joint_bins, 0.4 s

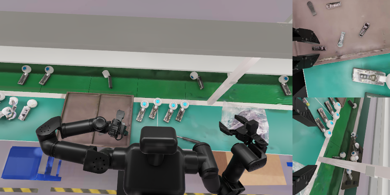R joints 26 -21 -75 -153 0 73 97, 265 -445 270, 73 34 -59, 40 -91 -2, 108. L joints -111 82 -140 -148 139 28 67, 193 213 51, 0 -1 -100, -21 -98 1, 31. Camera -33 44 1276, 39 0 -92, 3 -100 1

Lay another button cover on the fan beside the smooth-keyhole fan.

128 128 128 128 128 128 128 255 131 126 127 129 124 126 126 77
